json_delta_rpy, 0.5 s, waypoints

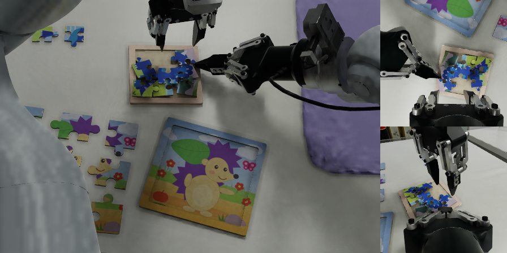R 627 48 13, 39 73 -57, 88 -48 0, 0. L 647 82 37, 13 -2 -99, -18 98 -5, 48. Camera 6 195 851, 52 -13 -85, -7 -99 11

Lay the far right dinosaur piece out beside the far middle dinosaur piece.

{"right": {"position": {"x": -1.0, "y": -1.0, "z": -1.9}, "rotation": {"roll": -0.3, "pitch": 0.3, "yaw": -0.1}}, "left": {"position": {"x": -4.4, "y": -10.3, "z": -4.5}, "rotation": {"roll": -0.4, "pitch": 0.6, "yaw": 0.4}, "grip": 0.54}}
